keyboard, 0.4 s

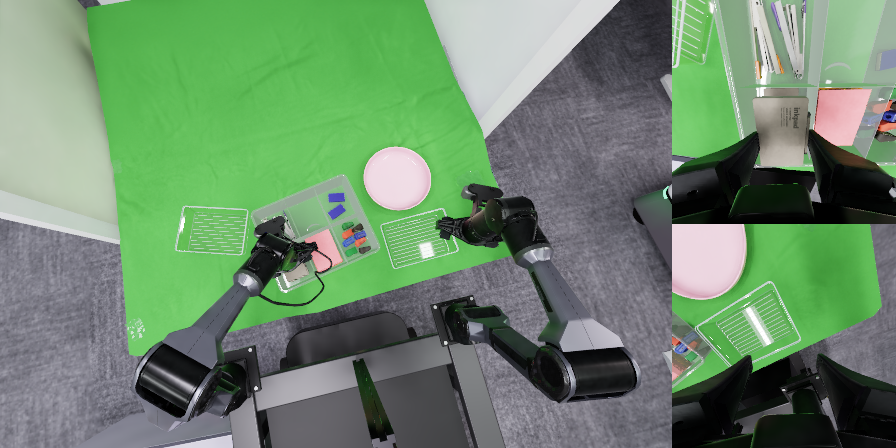R 313 733 135, 1 100 0, 98 -1 -20, 80. L -120 805 80, 0 100 1, 91 0 42, 59. Camera 884, 0 97 22, 100 0 0

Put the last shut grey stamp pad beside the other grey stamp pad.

R> x1 L> f26 x10
